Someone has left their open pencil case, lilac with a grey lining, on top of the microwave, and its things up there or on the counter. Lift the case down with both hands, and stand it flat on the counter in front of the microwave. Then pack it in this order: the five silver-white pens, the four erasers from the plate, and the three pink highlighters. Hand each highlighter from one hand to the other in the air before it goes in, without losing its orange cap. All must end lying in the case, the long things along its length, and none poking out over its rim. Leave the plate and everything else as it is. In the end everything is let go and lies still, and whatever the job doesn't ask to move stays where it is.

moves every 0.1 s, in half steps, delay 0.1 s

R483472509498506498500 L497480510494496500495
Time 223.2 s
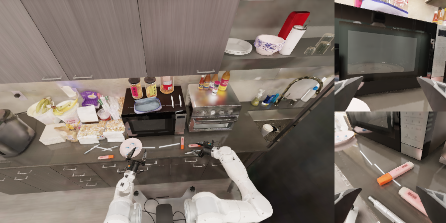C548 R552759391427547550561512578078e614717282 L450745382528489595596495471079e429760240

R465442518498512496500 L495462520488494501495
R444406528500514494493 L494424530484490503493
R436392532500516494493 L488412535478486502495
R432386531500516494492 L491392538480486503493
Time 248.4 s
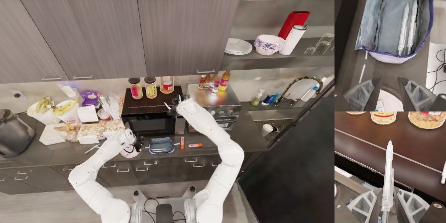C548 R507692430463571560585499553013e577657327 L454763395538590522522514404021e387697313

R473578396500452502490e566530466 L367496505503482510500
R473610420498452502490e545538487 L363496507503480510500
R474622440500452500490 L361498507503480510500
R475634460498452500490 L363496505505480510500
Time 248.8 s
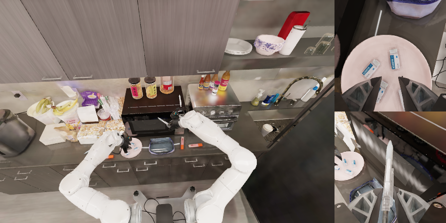C548 R500710407442570541557499582013e590664322 L423764395526592528535518408024e380697302

R472636470498452500490 L363496505505480510500
R473638482498454500490 L363498505503480510505
R471638484498452500490e466566560 L361498505503480510505e493512479
R473634488498454498490e456572561 L359496504503480510500e495514486
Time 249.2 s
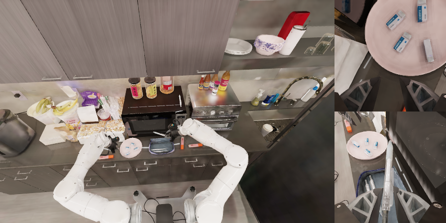C548 R494734402432570521529499596013e589672328 L399764395516593532544522413026e378697296

R471626488498456500490 L361498505503480510500
R474596492500466500490 L361496505503480510500
R482576495500476498490 L360498502503480510500
R490536499500488500490 L363498503503480510500
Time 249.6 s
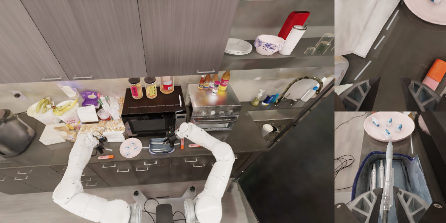C548 R489760399429571497496500600013e579686339 L367765395503594535554528421028e377698295

R496512502 L371498503503482510500
R500496504 L386498502503484508505
R498496500 L400498503503484508505
R498496500 L444498502502490504500
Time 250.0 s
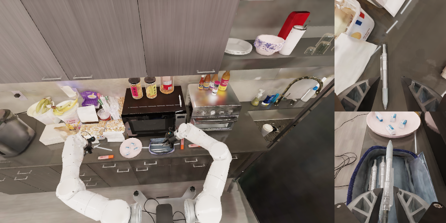C548 R488764399430571495493500600013e576688341 L343765396493593536561533428030e379699299

R498496500 L482496501
R498496502 L498496502
R498496502 L500496504
R498496502 L500496502
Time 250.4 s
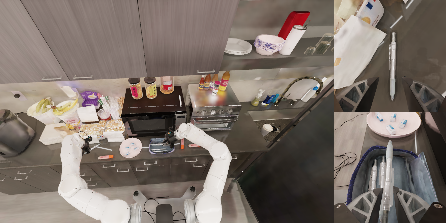C548 R488764399430571495493500600013e576688341 L338765396491593536563534430032e380699301

R498496500 L502496502
R498496500 L502496502
R498496500 L500496502
R498496500 L498496502
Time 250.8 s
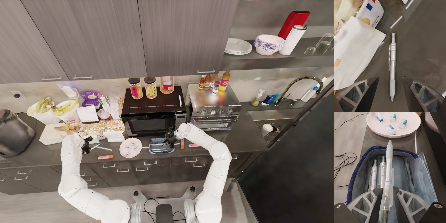C548 R488764399430571495493500600013e576688341 L339765396491593536563534430032e380699301

R498496500 L498496502
L498496502
L500496502
L500496502
L500496502
L500496502
L500496502
L500496502
L500496502
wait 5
R500522500 L498516506
R500546500 L497532510
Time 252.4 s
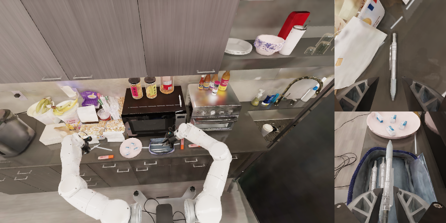C548 R488763399429571495493500600013e576688341 L338765396491593537563534430032e380699301

R498562498 L495552512
R496562498 L491560513
R494546498 L493550508
R494532496 L494536502
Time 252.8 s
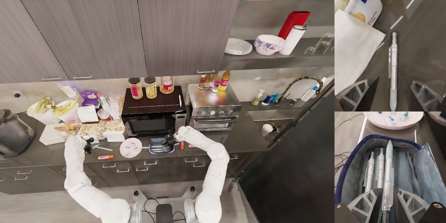C548 R487773399429570495493500600013e574693343 L338775399491593537562534430032e383702307

R496516498500498500514 L496522502
R500510498500498500510 L500518502
R502508498498500498507 L500512502500502502468
R500506498 L500512502500502502468
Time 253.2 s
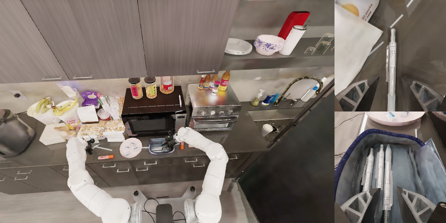C548 R487776399429570495493500600022e573695343 L337779400491593537563534430025e384704309

R500506498 L500508500500500500481
R500506496 L500508498498500500487
R500506496 L500508496498500500487
R500506496 L500508496498500500487
